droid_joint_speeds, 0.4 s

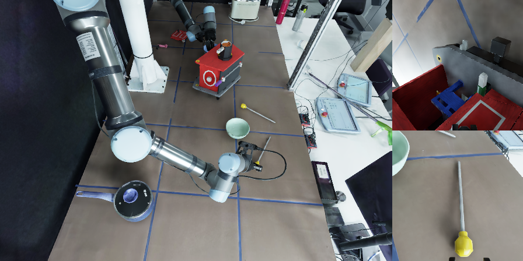R joints 70 -72 42 9 124 -8, 664 -652 71, 51 38 -77, 83 -45 33, 35. L joints -34 -116 -84 -173 -115 110, 430 74 161, 13 -82 -56, 44 55 -71, 16. Camera 404 -1125 1024, -3 57 -82, 100 7 1

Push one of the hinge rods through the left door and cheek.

[0.00, 0.00, 0.00, -0.01, 0.00, -0.01, 0.60, 0.00, 0.00, 0.00, 0.00, 0.00, 0.00, 1.00]
